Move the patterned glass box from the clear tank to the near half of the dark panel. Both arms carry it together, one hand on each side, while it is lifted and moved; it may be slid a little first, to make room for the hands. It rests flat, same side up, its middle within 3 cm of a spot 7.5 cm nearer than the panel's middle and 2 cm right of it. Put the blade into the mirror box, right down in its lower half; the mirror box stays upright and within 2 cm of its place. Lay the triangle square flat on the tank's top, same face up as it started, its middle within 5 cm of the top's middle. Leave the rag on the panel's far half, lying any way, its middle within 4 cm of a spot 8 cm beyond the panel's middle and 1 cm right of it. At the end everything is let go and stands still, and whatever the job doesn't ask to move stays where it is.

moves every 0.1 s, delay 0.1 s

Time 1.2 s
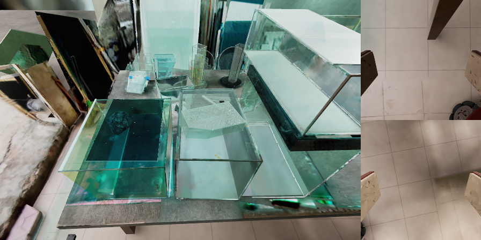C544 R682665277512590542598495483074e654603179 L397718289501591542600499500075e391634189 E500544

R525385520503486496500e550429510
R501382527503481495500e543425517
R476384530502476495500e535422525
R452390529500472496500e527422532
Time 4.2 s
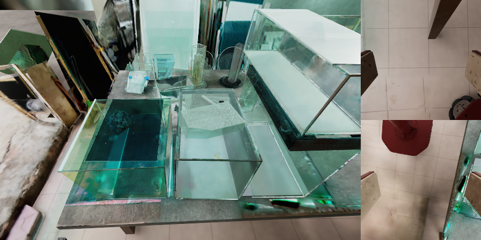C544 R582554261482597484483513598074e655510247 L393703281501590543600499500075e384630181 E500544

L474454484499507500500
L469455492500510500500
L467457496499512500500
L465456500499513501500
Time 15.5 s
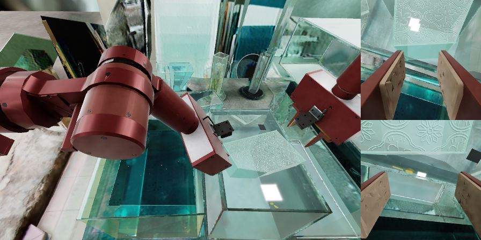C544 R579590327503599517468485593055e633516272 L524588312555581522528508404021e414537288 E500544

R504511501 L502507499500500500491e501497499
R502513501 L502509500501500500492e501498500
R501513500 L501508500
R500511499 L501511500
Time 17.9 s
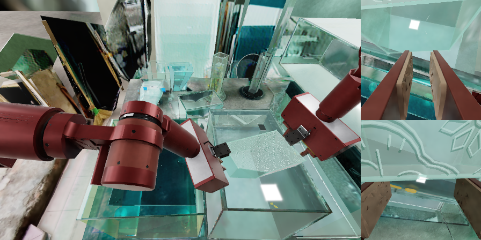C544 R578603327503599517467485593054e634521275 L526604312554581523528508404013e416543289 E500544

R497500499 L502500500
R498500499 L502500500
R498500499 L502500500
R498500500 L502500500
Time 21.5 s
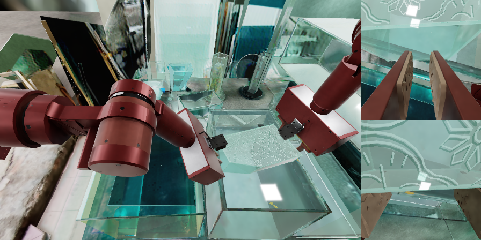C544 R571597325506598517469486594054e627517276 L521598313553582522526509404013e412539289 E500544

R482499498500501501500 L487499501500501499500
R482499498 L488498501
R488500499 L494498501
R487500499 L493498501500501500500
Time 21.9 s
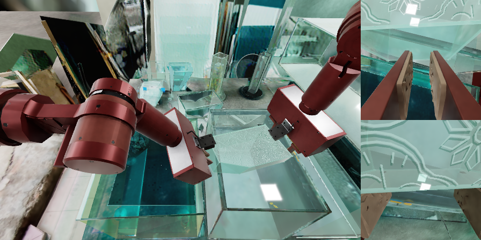C544 R566597325506598517470486594054e622517278 L516598313553582521526509404013e406539289 E500544

R484499498500501501500 L490498500
R482499498 L488499500
R482500498 L488499501500501499500
R482500498 L487498501
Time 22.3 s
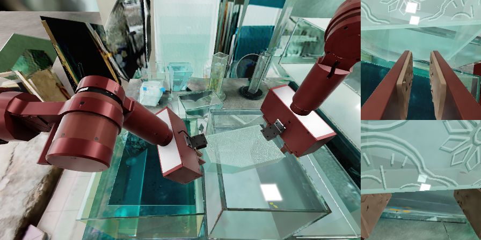C544 R561597325507598517472486595054e618517279 L511598313553582521524509403013e402540289 E500544

R482499498499501501500 L487498501500501499500
R482499498 L487498501
R482500498 L488499501500501499500
R482500498500501502500 L488499500
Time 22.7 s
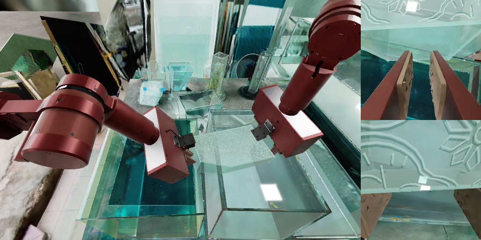C544 R555596324507598516473486595054e613517281 L505598313553582520523508403013e395541289 E500544

R482500498 L488498500500501499500
R481500498 L487498501
R482500498500501501500 L487499501500501499500
R482500498 L488499500
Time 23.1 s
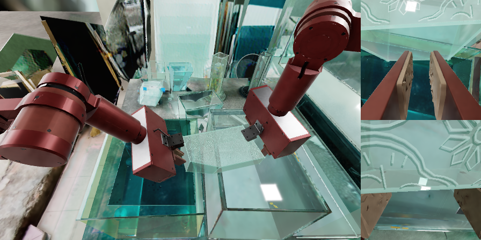C544 R549597324506598516474486596054e608517282 L499598314554582519522508403013e389542289 E500544

R482499498 L488498501500501499500
R482499498500501501500 L487498501
R482500498 L488499500500501499500
R482500497 L488499500
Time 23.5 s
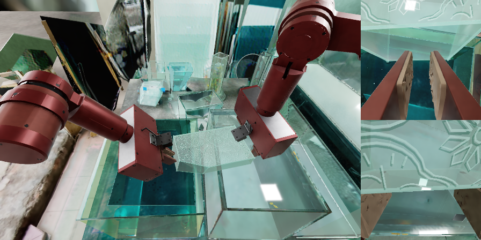C544 R543597323507598516475486596054e603517283 L493598314554582518520508402013e384543288 E500544

R482500498500501501500 L488498501500501500500
R482500498 L487498501
R482500498500501501500 L488499500500501499500
R482499498 L488498501
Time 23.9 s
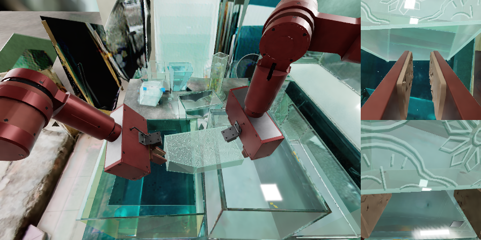C544 R537597323507598516477486596054e597518283 L487598314554582517519508402013e378544286 E500544

R482499498500501502500 L488498501500501499500
R482500497 L487499501
R482500497499501501500 L488499500500501499500
R482500498 L488499500
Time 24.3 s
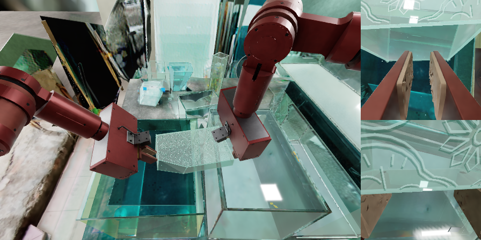C544 R532597322508598516478486597054e592518284 L481597314555582517518508402013e373545284 E500544

R482500498 L487499501500501499500
R482500498500501501500 L487498501
R482500497 L488498500500501500500
R482500497 L488499500
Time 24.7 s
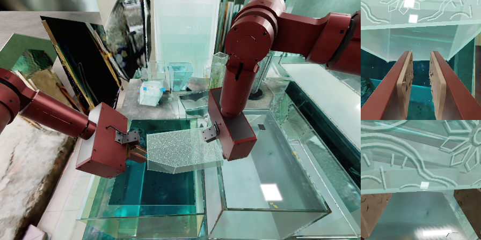C544 R526596322508598516480486597054e586519283 L475598314555582516516508402013e368546282 E500544

R482500498500501501500 L488499501500501499500
R482500498 L488498501
R482500497 L488498500
R482500497500501502500 L488499500500501499500
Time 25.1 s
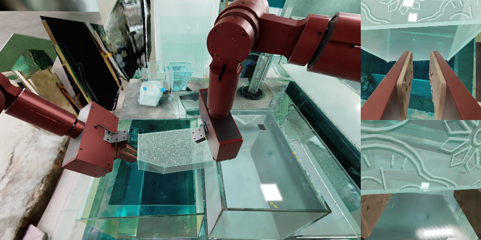C544 R520596321508598516481486597054e580520283 L469597315555582515515508401013e363547280 E500544

R482501498 L488500501
R482501498e486510501 L488500501499501499500
R482501497500501501500e486511501 L488500501
R484505497 L489504500
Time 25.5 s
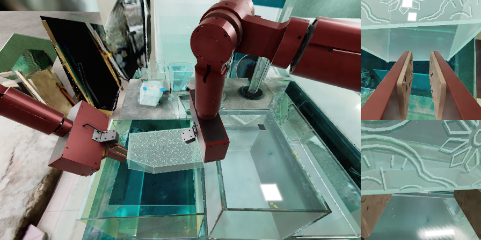C544 R514597321508598516483485597054e575523283 L464597315556582514513508401013e358549278 E500544

R485509498 L491507500500501499500
R486510498 L492508501e493513496
R487509498500501501500 L493508500e494513497
R490510498 L496510500
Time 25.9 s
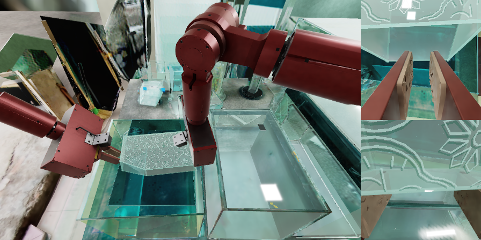C544 R510601320508598516484485598054e571526283 L459601315556582513512508401013e355553276 E500544

R493513499 L499512500
R495514499e500515505 L500513500
R495514499e500515505 L500512500
R495514499 L501512500
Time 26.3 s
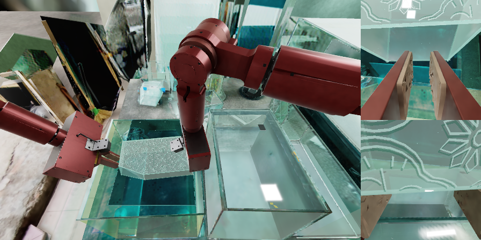C544 R509606320508598516484485598054e569530284 L458607315556582513512508401013e354556275 E500544

R496514499 L502513500
R496514499 L502513499
R496512499 L502511499
R496509499 L502509500
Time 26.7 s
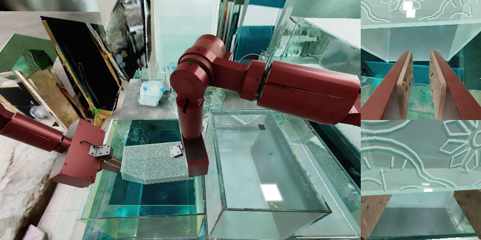C544 R509612320508598516484485598054e570534285 L458612315556582514512508401013e354560274 E500544

R496509499e501512503 L502508500e501511500
R496508499e501513504 L502507500e501511500
R496507499 L502506500
R500504499 L497503499
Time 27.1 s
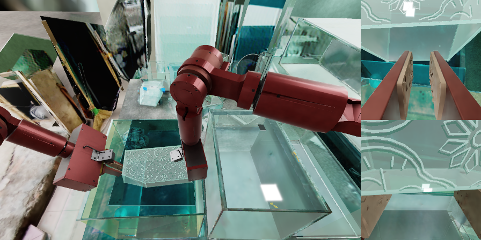C544 R509616320508598516484486598054e570537286 L458616315556582513512508401013e353563274 E500544

R504501500 L493500499
R507499500 L491499499
R510500501 L490500499
R506498501 L491494499500500500511
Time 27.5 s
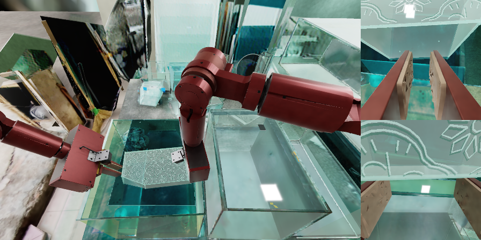C544 R510616319506599516484486598054e573538287 L456615315557581514512508401013e351563272 E500544

R501495500 L492489499500500500511
R500494500e501504501 L493488499e497500497
R500495500e501505501 L493488499e497501498
R500497500 L495491499
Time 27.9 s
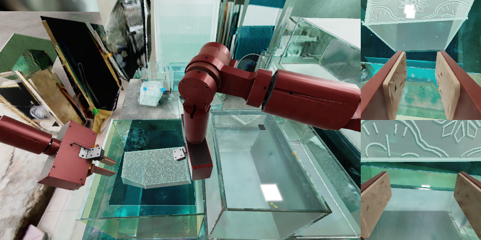C544 R510613320506599516484485598054e574537287 L453610314558581513512508401023e349562271 E500544

R500490500 L492488496501504502509
R500484500 L489483493501507504509
R500479500 L489483490502511507508
R501477499 L489486487503515510506
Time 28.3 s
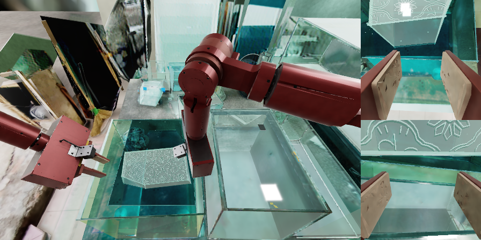C544 R510608319506599516484485598054e574535287 L448605310553584509501510400036e349559271 E500544

R502481498 L492489489503513508507
R503485498 L495491492502509506506
R503486499 L495493492502508505500
R502488499e502499500 L495494493501508504500e505497504
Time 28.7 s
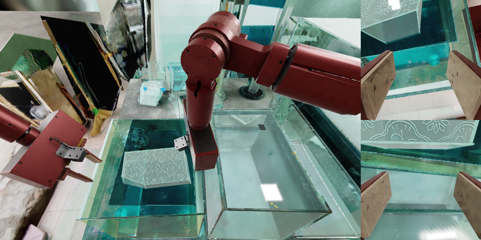C544 R511601319506599516484485598054e575531286 L445601306545589504483512402043e351554273 E500544

R503488498e503500501 L495494493501508505506
R504488497 L495494492502508506506
R504487497 L495493492502508505500
R504489497 L496494493501508504500
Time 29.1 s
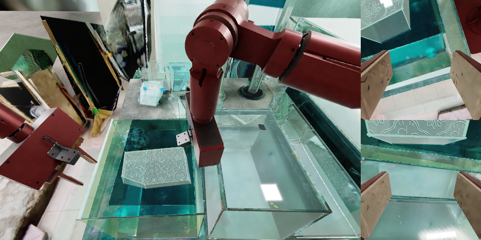C544 R513596318506599516484485598054e576530286 L443599303539592500471513405048e353551274 E500544

R504488497 L495494493501508505505
R504487497 L495494492502508506505
R505487497 L495493492502509505500
R504489497 L495494493502508504500
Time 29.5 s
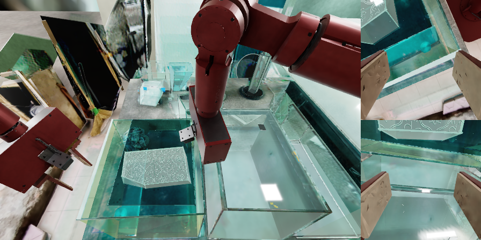C544 R515590316506599516484485598054e578527285 L441596300532595498458512410053e355547275 E500544

R504488497 L495494493502507505506
R504487497 L495494493501508506506
R504487497 L495493493501509505500
R504489497 L496494493502508504500
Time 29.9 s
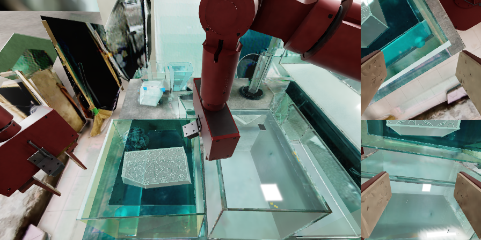C544 R516585315506599516484485598054e580524284 L439594297524597496447510416058e358543276 E500544

R505485496 L493492490502511507506
R507479495 L490489487503515509506
R507479496 L490488486503516510507e512489505
R506482496 L490488485503516510505e513489505
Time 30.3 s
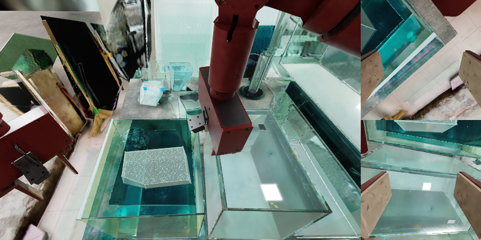C544 R519578313506599516484485598054e581520283 L435590292512599496431506428068e361539277 E500544

R505486496 L491488485503516510507
R504488497 L490487486504516510506
R502493499 L494492492502509506500
R500498500 L499498498
